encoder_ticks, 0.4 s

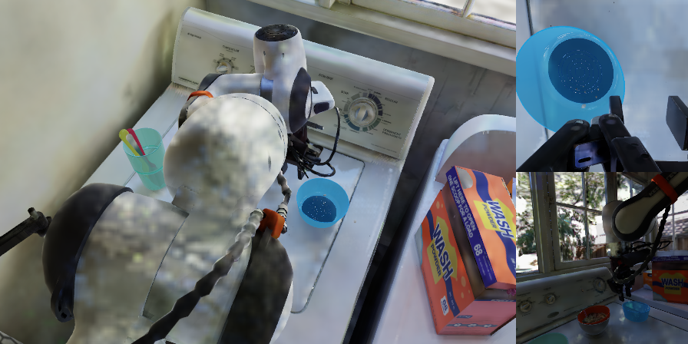R joints -7 31 17 -93 -21 121 19, 681 53 125, 1 -15 -99, 2 99 -15, 34. Camera 112 -155 908, 54 28 -79, 46 -89 0
1963,2401,2246,991,1807,3429,2267,34

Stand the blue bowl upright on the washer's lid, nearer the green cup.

1969,2426,2241,1019,1792,3413,2259,34
